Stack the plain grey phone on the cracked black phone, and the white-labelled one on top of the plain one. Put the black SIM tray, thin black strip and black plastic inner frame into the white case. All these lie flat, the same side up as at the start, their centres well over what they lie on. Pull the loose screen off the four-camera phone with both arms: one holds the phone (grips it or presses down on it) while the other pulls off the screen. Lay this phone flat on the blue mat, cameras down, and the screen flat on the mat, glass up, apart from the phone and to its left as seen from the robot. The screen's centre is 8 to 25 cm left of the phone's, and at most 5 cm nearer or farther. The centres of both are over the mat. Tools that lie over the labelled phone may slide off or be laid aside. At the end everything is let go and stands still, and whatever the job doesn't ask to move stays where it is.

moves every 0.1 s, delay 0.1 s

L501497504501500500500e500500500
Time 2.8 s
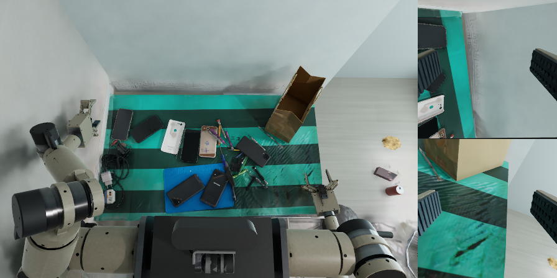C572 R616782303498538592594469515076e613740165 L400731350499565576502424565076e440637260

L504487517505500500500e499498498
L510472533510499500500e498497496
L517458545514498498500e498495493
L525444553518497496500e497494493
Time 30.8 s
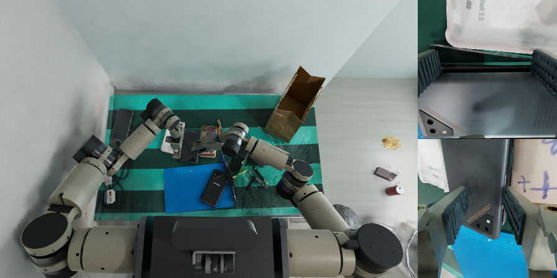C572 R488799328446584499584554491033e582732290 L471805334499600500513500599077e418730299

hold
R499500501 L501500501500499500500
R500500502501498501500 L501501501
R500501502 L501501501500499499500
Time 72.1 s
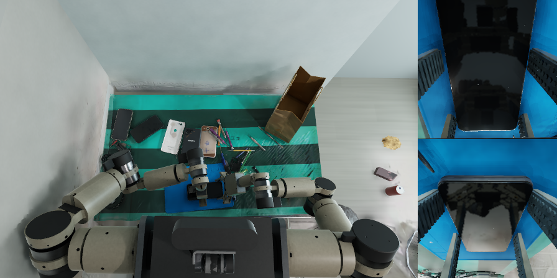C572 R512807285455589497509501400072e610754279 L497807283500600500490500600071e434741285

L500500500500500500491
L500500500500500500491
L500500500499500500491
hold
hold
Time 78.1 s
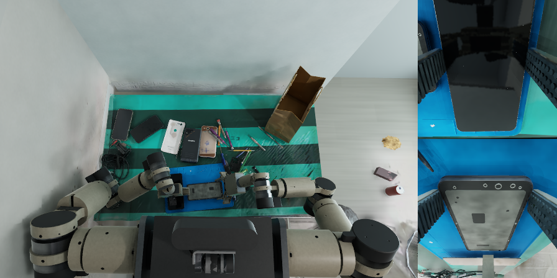C572 R512807285455589497509501400072e610754279 L467806280501600500401501490069e413759274

L499507499e491496507
L499505501
L500503500
R500500500500500500514 L500502500500500500514
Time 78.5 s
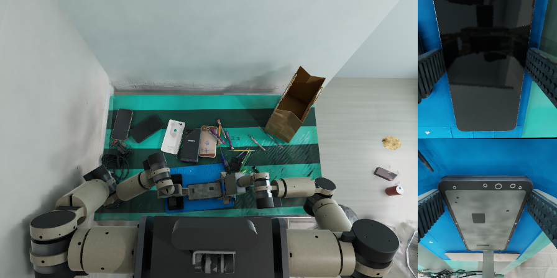C572 R512807285455589497509501400072e610754279 L467808279501600499401501490069e410759276

R500500500500500500505 L500501500500500500507
L500500500500500500505
hold
hold
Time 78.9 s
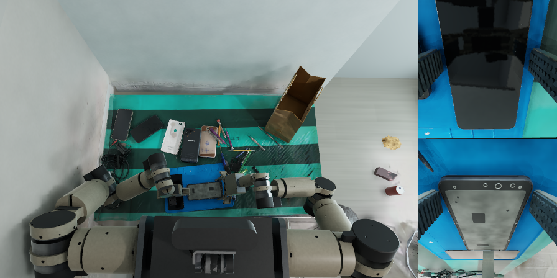C572 R512807285455589497509501400075e610753279 L467808279501600499401501490074e410759276

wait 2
R500498500 L500498500
R500497500 L500497500
R500492500 L500492500
R500486500 L500486500e501491512
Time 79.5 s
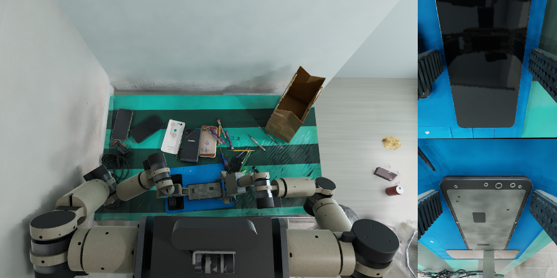C572 R512806285455589497509501400075e610752280 L467807279501600499400501490074e411758277

R502479508503493497472 L503479505502507499461e503484520
R505473515506486494473 L504473511504514499461
R508470525508485493479 L506471515505516499470
R510470530508485493495 L508471517505517499489
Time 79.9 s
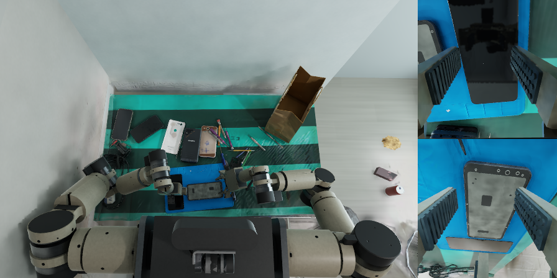C572 R514797289461592496523505403050e606745287 L468798282502600503400502504041e413751284

R511470535507485494500e486475516 L510471520505517499500e505469527
R512471539507485494500e485479511 L511471522505516499500e503466528
R505483520504492497500 L505483514504509500500
R500495505 L502495504
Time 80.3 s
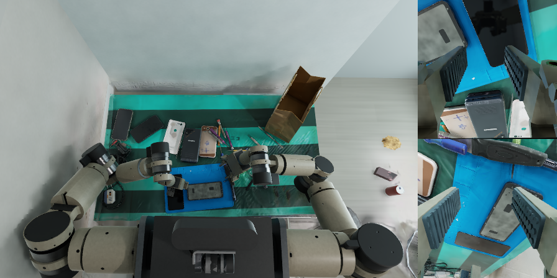C572 R519785303471596498544512411048e601734295 L472786289505600509404502527036e415741293

hold
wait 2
R500500501e499500500
R500502505502498499500e498500500
R500504510504495499500e496500499
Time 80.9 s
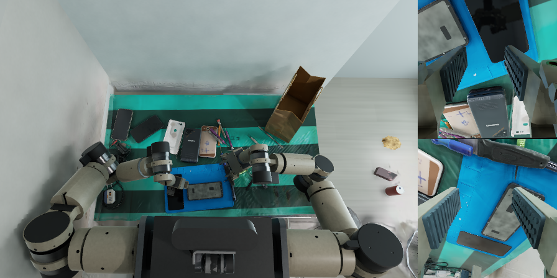C572 R519785304471596499545513411048e600733295 L472786290505599509404502528036e416740294

R500505515505493499500e496501499
R500506519506491498500e494500499
R501507522507489497500e493500498
R502508525509488496500e492501498
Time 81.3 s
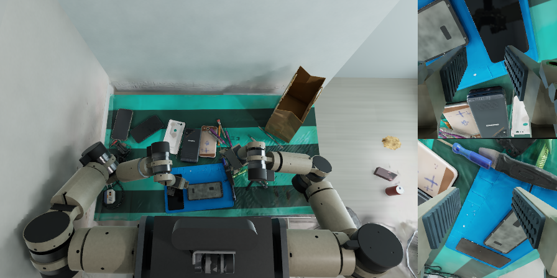C572 R520787311474596504556519419048e599733295 L472786290505599509404502528036e416740294

R504509527509487495500e492501497
R506510528509486494500e491501497
R508510528509485493500e492502497
R509510527509484492500e491501497
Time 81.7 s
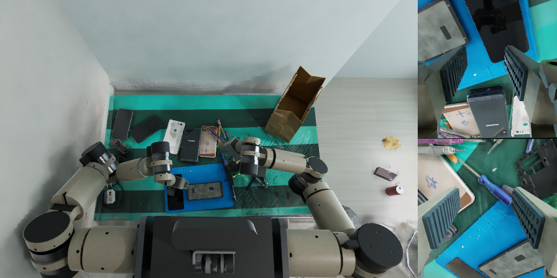C572 R522791323480597513573523436048e595734294 L472786290505599509404502528036e416740294

R510510527509484491500e491501497
R512509526508484490500e491501497
R513508524507485490500e492501497
R514507522506486490500e493502497
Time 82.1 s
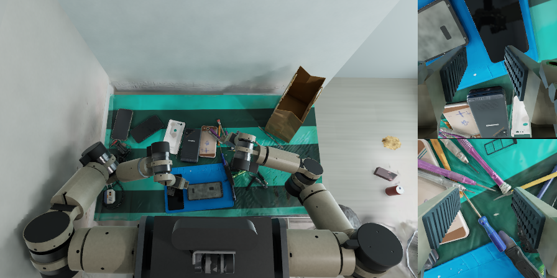C572 R527795335490597522589518459048e591734292 L472786290505599509404502528036e416740294

R514507519505486490500e493502497
R513506516504488491500e494501497
R511504514503490492500e495501498
R509503511502491493500e495500498
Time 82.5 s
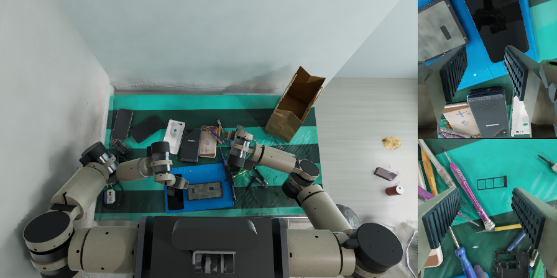C572 R533798343499596528597507479048e589735291 L472786290505599509404502528036e416740294

R507502508501494495500e497501498
R504502504501497497500e499501499
R502501501e501501500
hold
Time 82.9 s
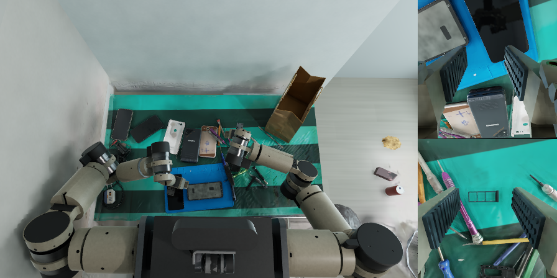C572 R536799345503595529599501486048e587735291 L472786290505599509404502528036e416740294

hold
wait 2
R500504502
R501507503
R502507502
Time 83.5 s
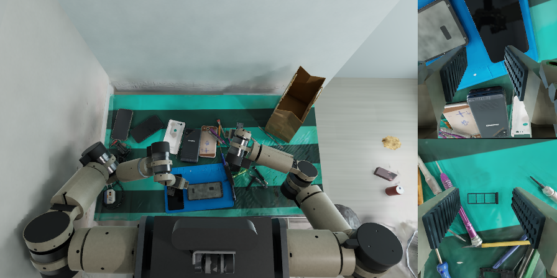C572 R536800346503595530599501486048e587735290 L472786290505599509404502528036e416740294

R501507502
R501506502
R502505502
R501505502
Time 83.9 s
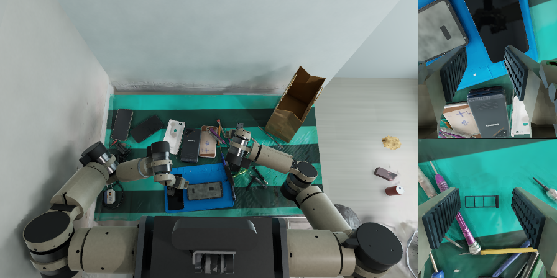C572 R536803347503595530599501486048e587736290 L472786290505599509404502528036e416740294

R501504501
R501504500
R500504500
R500504500
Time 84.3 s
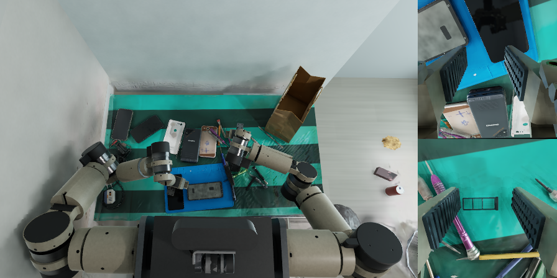C572 R537804347503595530599501486048e587736290 L472786290505599509404502528036e416740294

R500503500
R500503500
R500502500
R499501500
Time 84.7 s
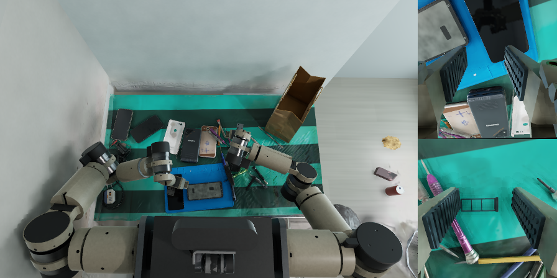C572 R537806347503595530599501486048e587737289 L472786290505599509404502528036e416740294

hold
R498500500
R498500501
R498500501
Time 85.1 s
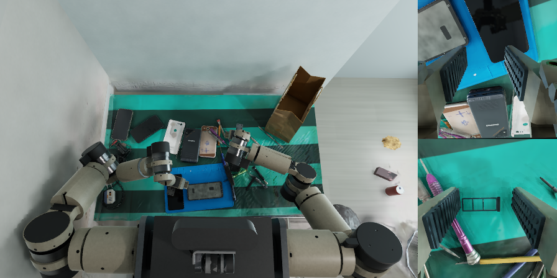C572 R536806347503596529599501486048e586737289 L472786290505599509404502528036e416740294

R498500500
R498500500
hold
hold
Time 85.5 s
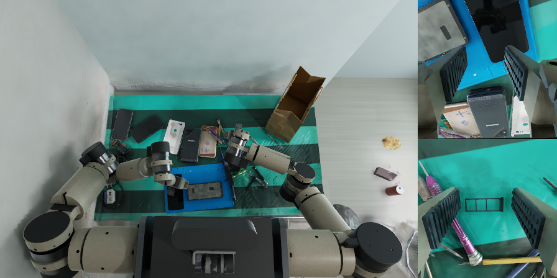C572 R536806347503596529599501486048e586736289 L472786290505599509404502528036e416740294

R500501500
R500502500
R500502500
R500502500
R500501500500499501492
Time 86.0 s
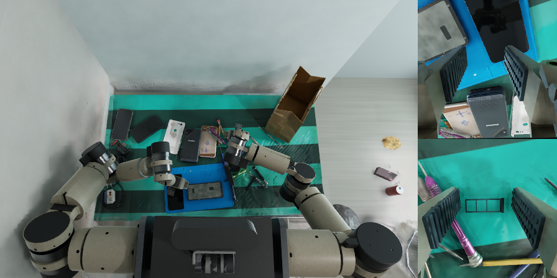C572 R536807348503595530599501486048e586736289 L472786290505599509404502528036e416740294

R500501500500499501492
R500501500500500500494
hold
hold
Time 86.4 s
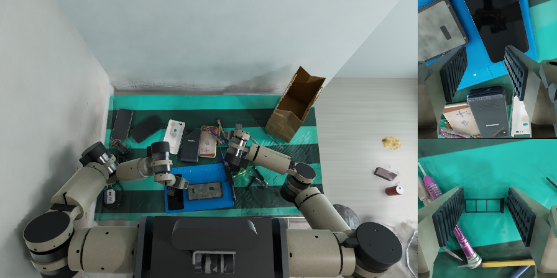C572 R535807347503596530599501487040e586737289 L472786290505599509404502528036e416740294

hold
R500500500500500500485
R500500500500500500485
R500500500500500500490
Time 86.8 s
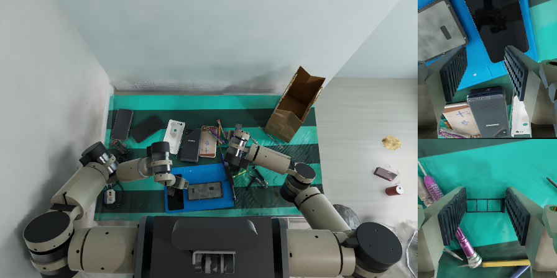C572 R535807348503595530599501487035e586737289 L472786290505599509404502528036e416740294

R500500500500500500492
R500500500500500500492
R500500500500500500492
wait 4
R500500500500500500514
R500499500500500500514
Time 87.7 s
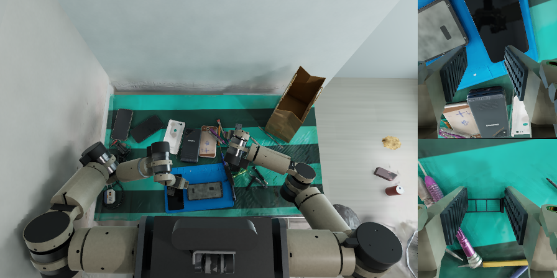C572 R535807348503595530599501487035e586737289 L472786290505599509404502528036e416740294

R500499500500500500511
hold
R500501500
hold
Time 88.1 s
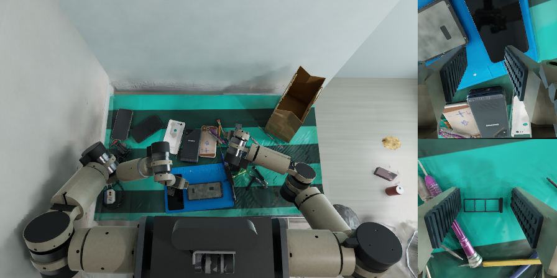C572 R535807348503595530599501487046e586737289 L472786290505599509404502528036e416740294

R500501500500501500493
R500501500500501500493
R500500500500500500494
hold
hold
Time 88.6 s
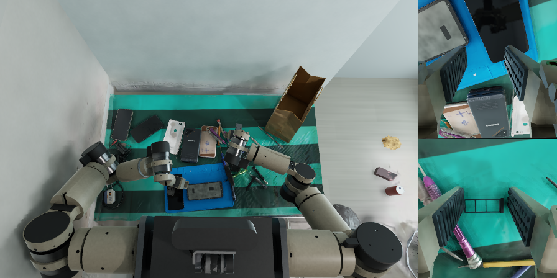C572 R535807348503595530599501486040e586737289 L472786290505599509404502528036e416740294

hold
hold
R500500500500500500486
R500500500500500500486
R500500500500500500490
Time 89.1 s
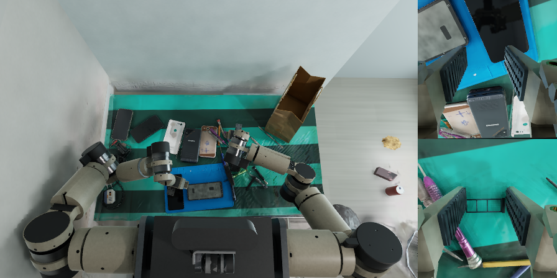C572 R535807348503595530599501487035e586737289 L472786290505599509404502528036e416740294

R500500500500500500492
R501499499500500500492
R500499499500500500492
hold
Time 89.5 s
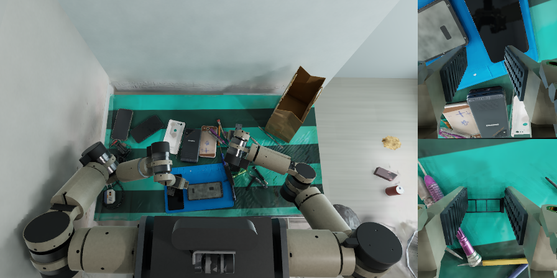C572 R536807347503595530599501487034e586737289 L472786290505599509404502528036e416740294

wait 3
R500499500
R500497500
R500492500
R500488500
R495483495500492500490
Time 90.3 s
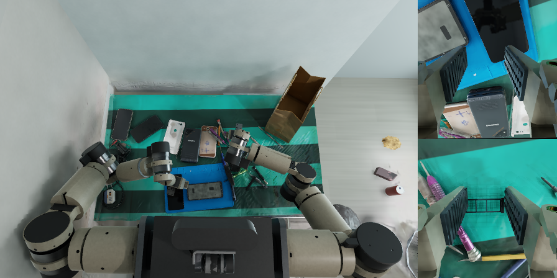C572 R536804347503596530599501487034e586736289 L472786290505599509404502528036e416740294

R490478489500484500490
R485477482500482500490
R482477478500482500490
R489487487500490500490
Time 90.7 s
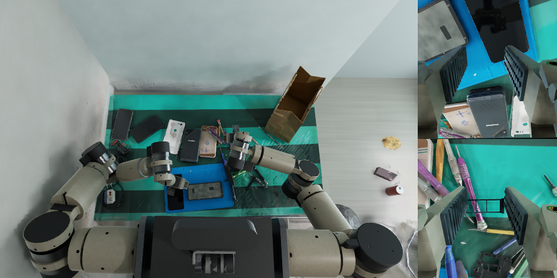C572 R530795341496596529600501509034e588735291 L472786290505599509404502528036e416740294

R497497498
hold
hold
hold
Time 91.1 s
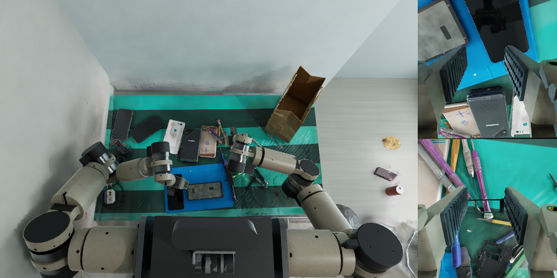C572 R529793339495596529599501514034e588735291 L472786290505599509404502528036e416740294

R483505482500488500490e496504496
R446515440500464499490e484512486
R424519405500448500490e475516478
R441513416500458501490e480512481
R477505462500482500490e491505491
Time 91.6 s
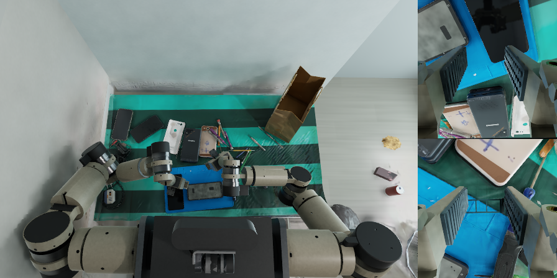C572 R506799312481595523578501563034e582739286 L472786290505599509404502528036e416740294

R496501493500497500490
hold
hold
hold
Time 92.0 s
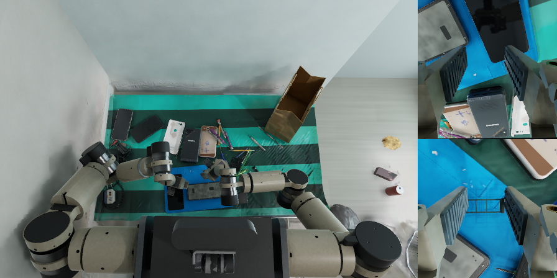C572 R503800307479595521572501570034e581740284 L472786290505599509404502528036e416740294

R500504500
R500508500
R501510500
R501510500
R501509500
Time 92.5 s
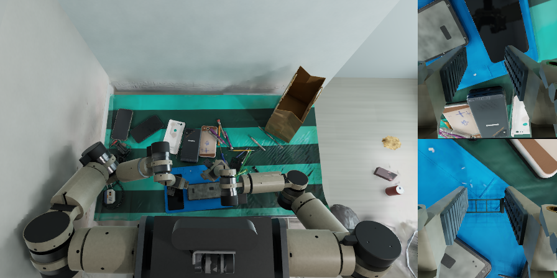C572 R503803307478595521572501569034e581741283 L472786290505599509404502528036e416740294

R501508500
R500505500
R500502500
R500501500500499499514
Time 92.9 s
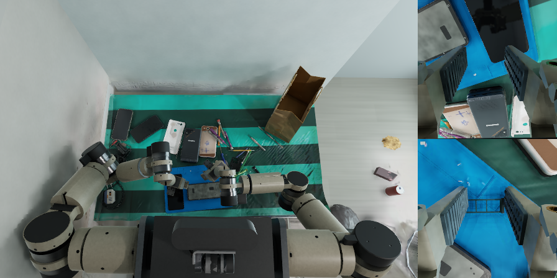C572 R503805307479595521572501569034e581742282 L472786290505599509404502528036e416740294

R500501500500499499513
R500500500500500500510
hold
hold
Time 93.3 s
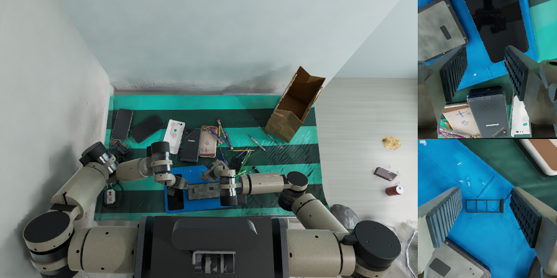C572 R503805307479596521572501570045e581742282 L472786290505599509404502528036e416740294

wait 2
R500498500
R500497500
R500492500
R500486500
